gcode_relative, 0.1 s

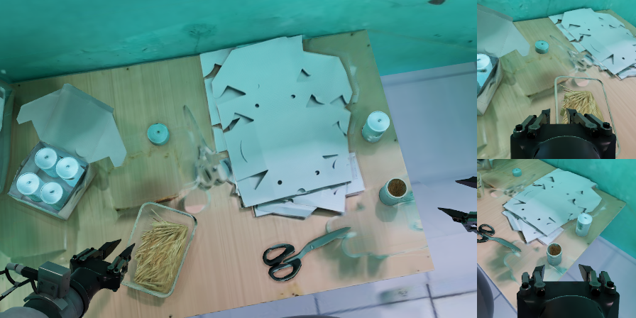R 368 -334 141, 45 46 -77, 71 -70 0, 59. L 372 250 76, 54 -38 -75, -43 -89 15, 26. Camera 170 70 1128, 30 -4 -95, -14 -99 0

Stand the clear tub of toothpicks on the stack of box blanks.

T1 G91 G1 X0.0 Y0.0 Z0.0 A0.0 B0.0 C0.0 S60.0
T2 G91 G1 X3.1 Y-3.4 Z-6.1 A0.3 B0.3 C-0.2 S13.7
